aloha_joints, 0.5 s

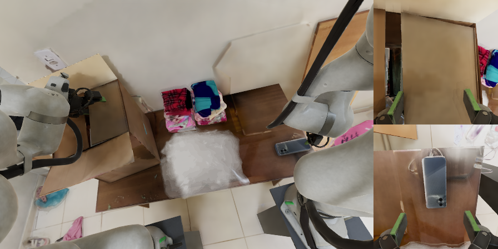R joints -26 11 1 -171 13 182 60, 259 -449 165, 0 0 -100, -99 11 0, 90. L joints 0 -6 12 -140 -43 151 38, 555 374 424, 45 -27 -85, 10 -93 34, 91. Camera -8 2 1003, 51 4 -86, -24 -95 -18
[-0.005, -0.104, 0.205, -2.436, -0.751, 2.638, 0.661, 1.00, -0.461, 0.192, 0.026, -2.981, 0.220, 3.177, 1.051, 0.99]

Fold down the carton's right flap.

[-0.007, -0.123, 0.183, -2.406, -0.664, 2.610, 0.545, 1.00, -0.461, 0.192, 0.026, -2.981, 0.220, 3.177, 1.051, 0.99]
